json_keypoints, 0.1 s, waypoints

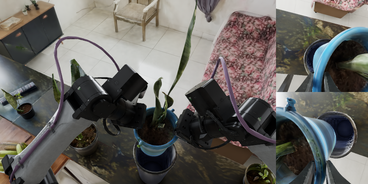R 201 -103 362, 35 42 -84, -30 -80 -52, 14. L 244 16 368, 37 -35 -86, -32 -92 24, 12. Camera -111 -2 894, 66 3 -75, 2 -100 -2
{"right": {"points": [158.8, -153.2, 462.6, 205.7, -89.5, 370.8, 195.6, -116.3, 353.2]}, "left": {"points": [200.3, 58.2, 471.9, 238.9, 1.5, 372.2, 249.2, 30.8, 364.6]}}

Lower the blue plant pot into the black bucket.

{"right": {"points": [152.1, -159.0, 461.7, 207.4, -93.4, 377.2, 202.7, -108.5, 364.8]}, "left": {"points": [194.1, 66.4, 466.0, 241.7, 7.9, 372.1, 248.0, 25.9, 366.2]}}
